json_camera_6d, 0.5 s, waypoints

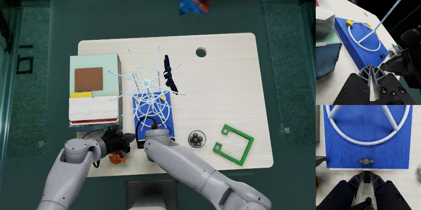R -8 156 1134, -1 12 99, 100 -9 3, 10. L -89 126 1113, 73 -20 65, 67 33 -66, 0. Camera 1163, 0 -23 -97
{"right": {"position": [-0.008, 0.156, 1.134], "rotation": [-0.097, -0.988, 0.117, 0.995, -0.094, 0.025], "gripper": 0.010}, "left": {"position": [-0.089, 0.126, 1.113], "rotation": [0.078, -0.921, -0.380, 0.674, 0.330, -0.661], "gripper": 0.000}}

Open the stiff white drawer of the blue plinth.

{"right": {"position": [-0.007, 0.165, 1.132], "rotation": [-0.097, -0.988, 0.117, 0.995, -0.094, 0.025], "gripper": 0.000}, "left": {"position": [-0.090, 0.128, 1.115], "rotation": [0.083, -0.921, -0.380, 0.677, 0.331, -0.657], "gripper": 0.000}}
